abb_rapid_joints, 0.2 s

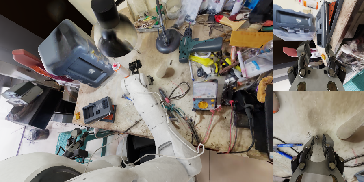R joints -84 -67 78 -98 -70 18 69, 397 -281 12, 38 -3 -92, -6 -100 1, 25. L joints 76 -25 1 -111 146 41 -34, 220 166 104, 78 -54 -30, -36 -1 -93, 49. Camera 92 -425 723, 34 29 -90, -26 -89 -38
T_ROB_R: MoveAbsJ [-84.2,-66.8,78.2,-98.2,-69.9,18.2,68.5], vmax, fine, tool0;
T_ROB_R: g_MoveTo 25.4;
T_ROB_L: MoveAbsJ [76.0,-25.5,0.9,-110.6,145.9,40.9,-34.4], vmax, fine, tool0;
T_ROB_L: g_MoveTo 49.2;

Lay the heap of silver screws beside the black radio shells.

T_ROB_R: MoveAbsJ [-83.8,-65.9,77.1,-97.5,-68.6,18.9,67.9], vmax, fine, tool0;
T_ROB_R: g_MoveTo 0.0;
T_ROB_L: g_MoveTo 49.6;
